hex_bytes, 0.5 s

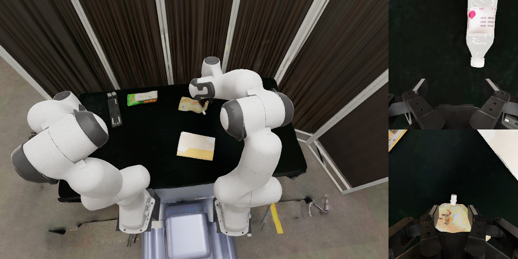R 86 1013 724, 0 100 -1, -81 -1 -58, 45. L -531 1017 484, 3 99 -13, -67 12 74, 85. Camera 1151, 1 88 47, 100 -1 0

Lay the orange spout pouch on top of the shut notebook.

72B7F49A87FF8018C0773A4F8F588177989C7EE001
